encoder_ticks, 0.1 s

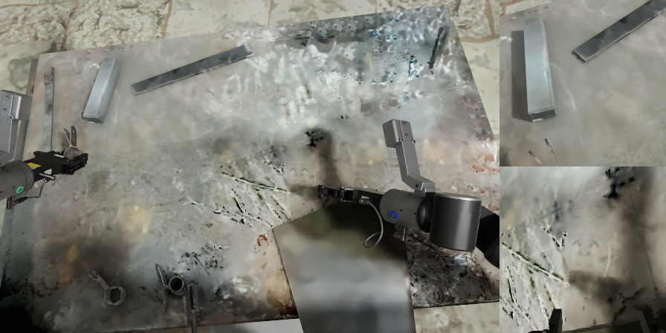R joints 8 72 -34 -127 120 23 -34, 366 -144 72, 45 49 -75, 2 -84 -53, 67. L joints -47 83 61 -95 -74 37 -13, 489 404 102, 57 -22 -79, -37 -93 0, 37. Camera 134 -9 820, 37 5 -93, -7 -99 -8
2143,2872,1663,603,3418,2307,1660,67,1519,2994,2741,962,1208,2468,1902,37

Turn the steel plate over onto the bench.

2008,3066,1682,611,3517,2178,1895,64,1519,2994,2741,962,1208,2468,1902,0
